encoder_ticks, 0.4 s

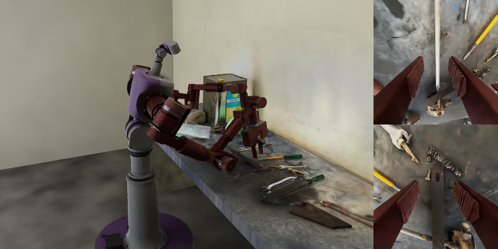R joints 164 -103 -103 -72 -6 121 77, 609 -124 85, 18 -9 -98, -88 -47 -11, 46. L joints -5 85 -16 -69 -75 87 -82, 649 77 98, 8 -20 -98, 36 -91 22, 34. Base. Head 1 64. Camera -224 -1595 852, 27 90 -34, 96 -28 0
3909,873,878,1233,1983,3423,2929,46,1990,3010,1865,1265,1197,3033,1111,34,0,0,2048,2064,2776

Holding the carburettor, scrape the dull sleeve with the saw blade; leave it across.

done
